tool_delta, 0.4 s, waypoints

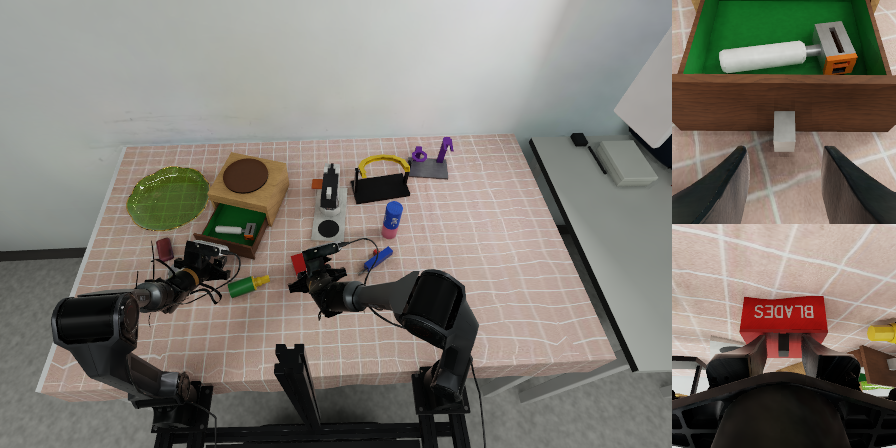R -58 892 438, -21 76 61, -95 0 -32, 34. L -320 893 481, 20 64 74, 97 -1 -26, 39. Camera 950, 0 83 55, 100 0 0

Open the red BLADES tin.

R500501502498500501472 L497499498501499499501
